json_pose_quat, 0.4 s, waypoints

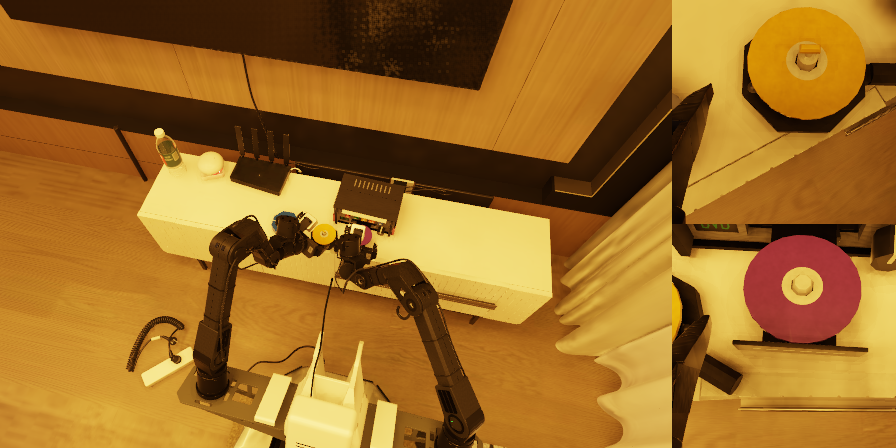R 463 31 60, 82 1 -58, 2 -100 0, 99. L 448 174 65, 69 -37 -62, -47 -88 0, 100. Camera -202 -51 1320, 49 12 -86, 24 -97 1
{"right": {"position": [0.463, 0.031, 0.060], "rotation": [0.002, -0.888, -0.008, -0.459], "gripper": 0.099}, "left": {"position": [0.448, 0.174, 0.065], "rotation": [0.106, 0.873, -0.218, 0.422], "gripper": 0.100}}

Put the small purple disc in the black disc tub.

{"right": {"position": [0.508, 0.033, 0.030], "rotation": [0.002, -0.888, -0.008, -0.460], "gripper": 0.094}, "left": {"gripper": 0.095}}
